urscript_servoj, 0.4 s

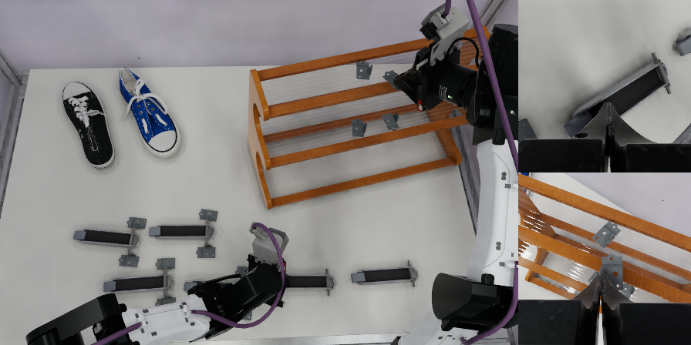R joints -10 105 124 -53 -39 -24, 474 -290 359, 74 51 -44, 57 -82 0, 2. L joints -66 105 48 20 -13 -40, 198 -101 34, 52 -62 -58, -46 -78 42, 0. Camera 7 2 1003, 41 -5 -91, -4 -100 4
servoj([-0.1757, 1.8349, 2.1711, -0.9285, -0.6801, -0.4120]) # right
rq_move(249) # right
servoj([-1.1593, 1.8300, 0.8392, 0.3421, -0.2310, -0.7023]) # left
rq_move(255) # left

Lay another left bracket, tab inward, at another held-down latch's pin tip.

servoj([-0.2101, 1.6416, 1.8599, -0.9506, -0.8486, -0.6537]) # right
rq_move(255) # right
servoj([-1.1610, 1.8380, 0.8400, 0.3160, -0.2357, -0.6996]) # left
